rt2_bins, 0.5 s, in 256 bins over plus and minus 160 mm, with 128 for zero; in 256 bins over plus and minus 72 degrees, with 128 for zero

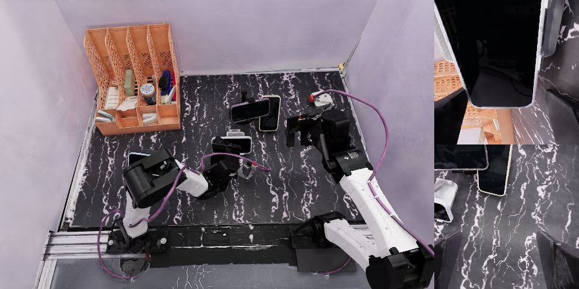R 300 -237 223, 87 20 -45, 22 -98 1, 87. L 328 25 51, 90 -20 -39, -39 6 -92, 89. Camera -183 17 957, 50 1 -86, -2 -100 -3

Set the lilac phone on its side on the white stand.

0 128 128 128 128 128 128 0 83 149 176 128 128 128 1
